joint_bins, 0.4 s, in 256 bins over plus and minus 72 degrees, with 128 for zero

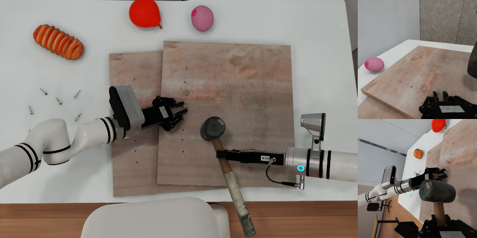R joints 8 79 45 64 -33 61 -56, 231 -139 121, 15 88 -44, 17 -46 -87, 24. L joints -38 -108 163 44 -20 29 -32, 359 -46 47, 35 -81 -47, -92 -40 0, 17. Camera 144 -11 881, 22 -3 -98, -2 -100 3

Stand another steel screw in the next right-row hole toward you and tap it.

128 128 128 128 128 128 128 0 133 140 127 147 128 123 131 71
